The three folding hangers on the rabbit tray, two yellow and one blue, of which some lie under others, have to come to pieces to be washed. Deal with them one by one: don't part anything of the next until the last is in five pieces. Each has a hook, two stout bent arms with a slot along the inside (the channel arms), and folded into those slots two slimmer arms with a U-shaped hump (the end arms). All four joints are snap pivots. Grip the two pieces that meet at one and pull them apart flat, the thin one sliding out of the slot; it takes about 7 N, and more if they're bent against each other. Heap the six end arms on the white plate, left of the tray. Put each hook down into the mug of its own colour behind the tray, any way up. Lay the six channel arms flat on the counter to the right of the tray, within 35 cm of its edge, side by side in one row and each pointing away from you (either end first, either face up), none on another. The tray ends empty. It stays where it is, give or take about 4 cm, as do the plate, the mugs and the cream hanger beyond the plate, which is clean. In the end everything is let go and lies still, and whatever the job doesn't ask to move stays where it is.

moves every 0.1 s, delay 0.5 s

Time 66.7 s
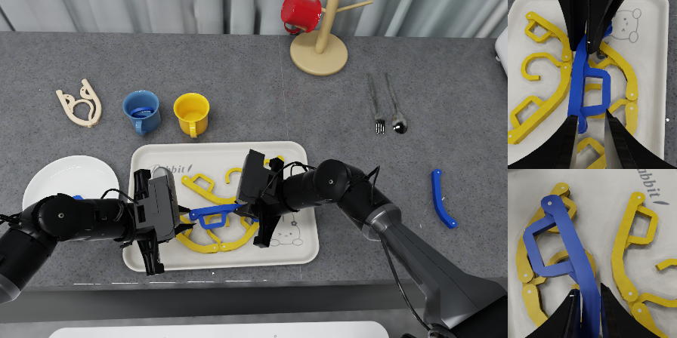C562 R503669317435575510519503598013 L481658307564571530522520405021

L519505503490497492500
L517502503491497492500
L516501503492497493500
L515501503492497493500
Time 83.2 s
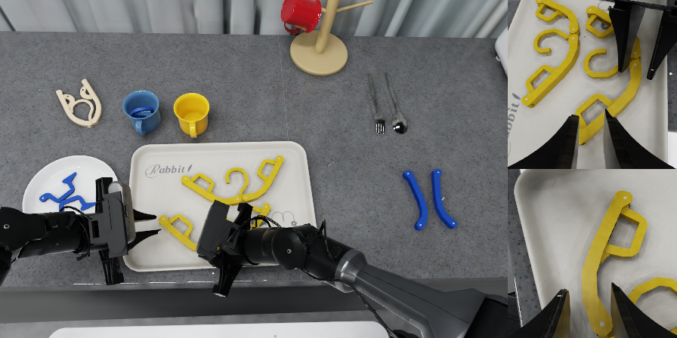C562 R488679301434573518525499597028 L466660305566567534519529406019

R496505501499500499500
R493508502
R492509502498499498500
R493510503
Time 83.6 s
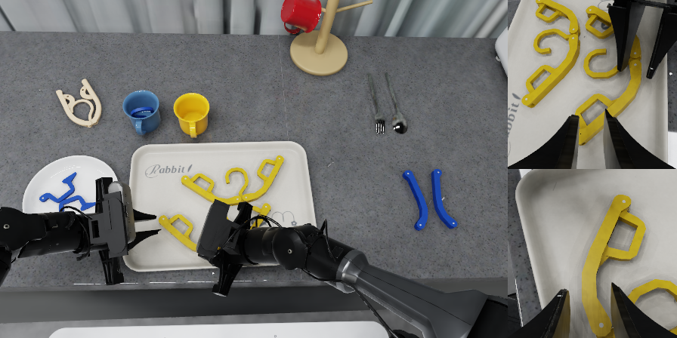C562 R488678301433572518525499597028 L466660305566567534519529406019

R493509503
R494509501
R494509501499499498500
R494508502
R495508503499500498500
R497506502
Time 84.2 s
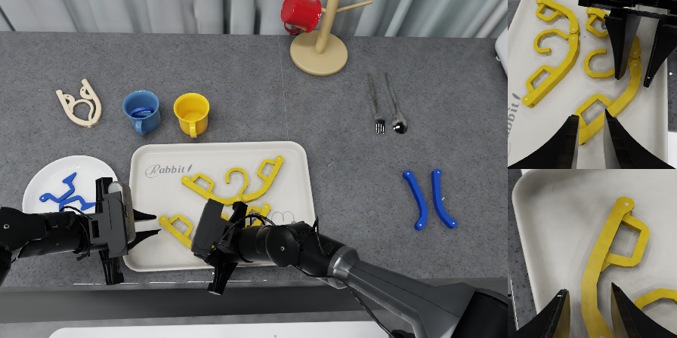C562 R485680302434573517525500597028 L466660305566567534519529406019

R499504501
R500503501
R500503501
R500503501
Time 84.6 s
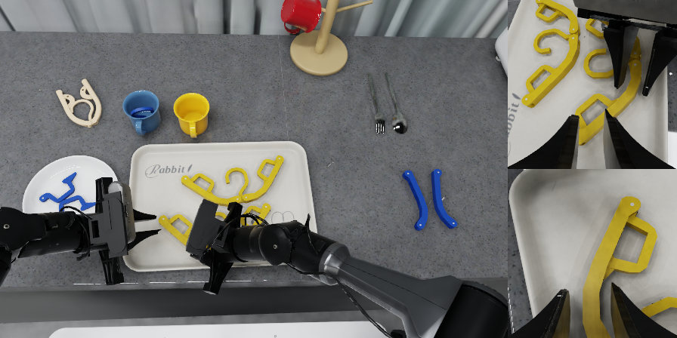C562 R483682302435574516524501597028 L466660305566567534519529406019

R500502501
hold
hold
hold
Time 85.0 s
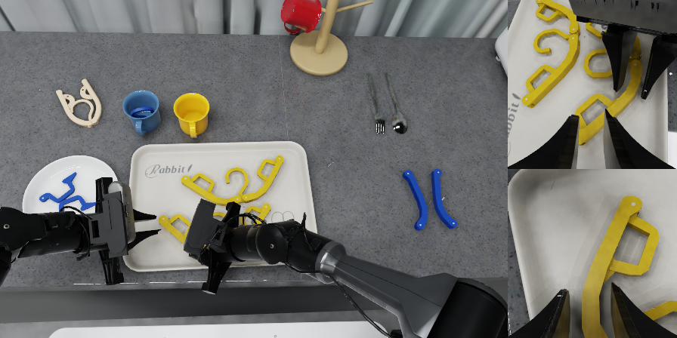C562 R483683302435575515524501597028 L466660305566567534519529406019

R500500500500500500472
R500500500500500500472
R500500500500500500486
R500500500500500500489
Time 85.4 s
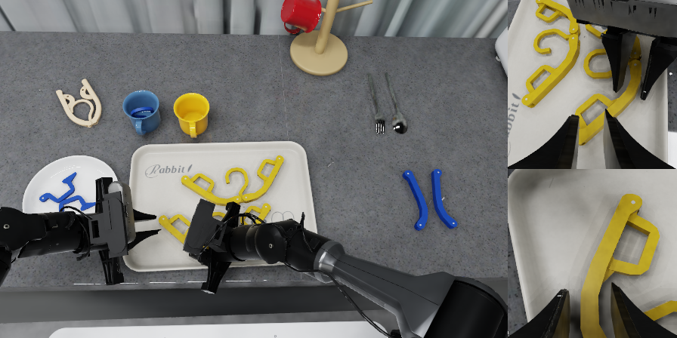C562 R483683302436575515524501597028 L466660305566567534519529406019

R500500500500500500489
R500500500500500500489
R500490500500499500490
R501479500
